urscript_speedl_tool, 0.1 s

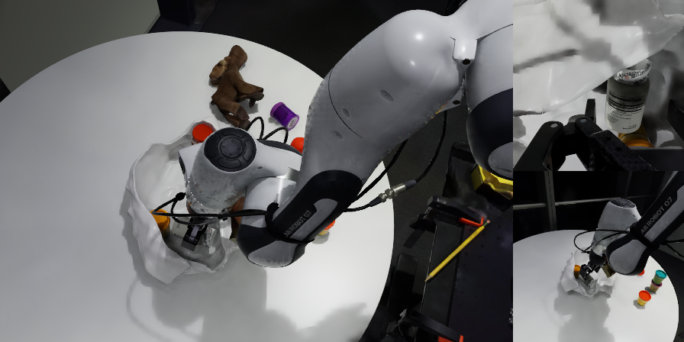R -114 901 385, -23 97 9, -35 0 -94, 67. Camera 972, 0 87 49, 100 0 0

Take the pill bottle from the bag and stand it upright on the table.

speedl(in_tool([0.000, -0.004, 0.049, 0.00, 0.00, 0.00]), a=5)
rq_move(53)
